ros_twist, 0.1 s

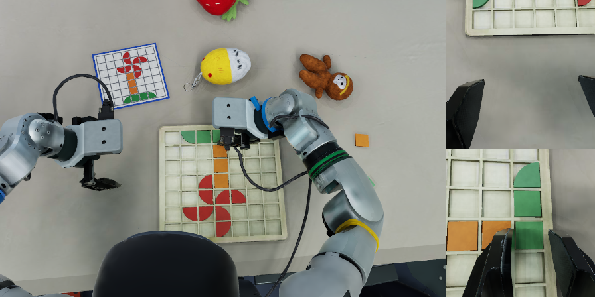R 336 -98 20, 13 59 -80, 99 -7 11, 32. L 286 91 66, 2 -57 -82, -100 3 -5, 81. Camera 1 1 850, 34 -11 -93, -11 -99 7

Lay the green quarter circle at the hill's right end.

right_twist: {linear: {x: -0.005, y: 0.000, z: 0.040}, angular: {x: 0.00, y: 0.00, z: 0.00}}
right_gripper: {position: 0.031}
left_twist: {linear: {x: 0.000, y: 0.000, z: 0.000}, angular: {x: 0.00, y: 0.00, z: 0.00}}
left_gripper: {position: 0.082}
